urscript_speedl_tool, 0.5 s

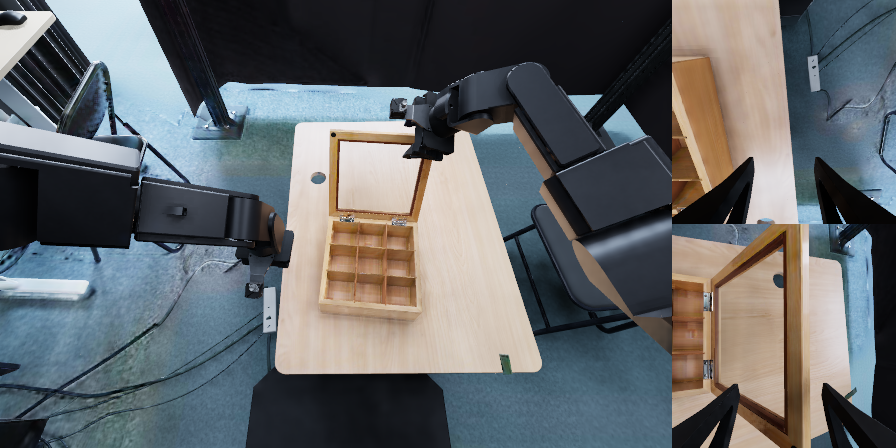R 145 442 453, -41 83 38, 8 -39 92, 65. L -140 598 252, 0 100 1, -100 0 9, 45. Base. Camera 735, -1 87 50, 100 1 0

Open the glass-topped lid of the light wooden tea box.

speedl(in_tool([-0.041, -0.010, 0.078, 0.01, 0.00, 0.01]), a=5) # right
rq_move(84) # right
speedl(in_tool([0.000, 0.000, 0.000, 0.00, 0.00, 0.00]), a=5) # left
rq_move(137) # left
set_base([0.000, 0.000, 0.000])
